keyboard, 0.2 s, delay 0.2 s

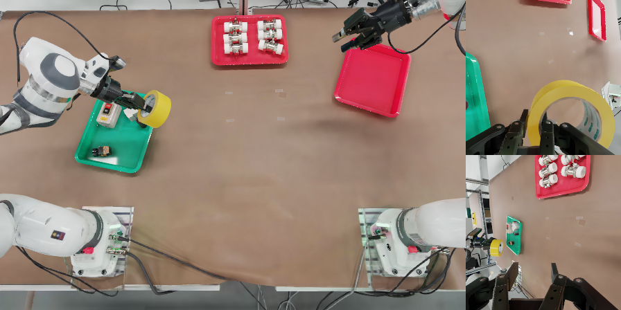R 302 672 552, -73 68 -7, 68 73 -1, 51. L -303 828 427, 62 78 -8, 74 -62 -28, 19. Camera 1040, -2 95 30, 100 2 0

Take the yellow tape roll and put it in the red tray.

R> a44 f11 s7 j10 x1 L> d52 r3 w14 k3 q3 l10 x19
